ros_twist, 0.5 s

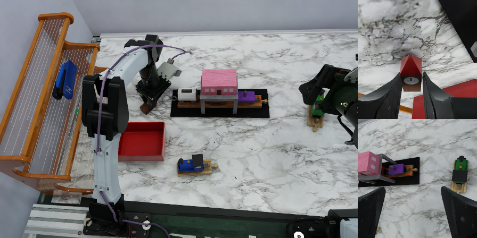R 318 -242 233, 89 20 -40, 4 -93 -36, 85. L 414 253 23, 1 0 -100, -62 -79 -1, 28. Camera -128 5 865, 49 14 -86, 8 -99 -12

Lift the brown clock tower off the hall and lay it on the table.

right_twist: {linear: {x: 0.000, y: 0.000, z: 0.000}, angular: {x: 0.00, y: 0.00, z: 0.00}}
right_gripper: {position: 0.085}
left_twist: {linear: {x: 0.001, y: 0.000, z: 0.001}, angular: {x: -0.01, y: -0.01, z: 0.00}}
left_gripper: {position: 0.046}
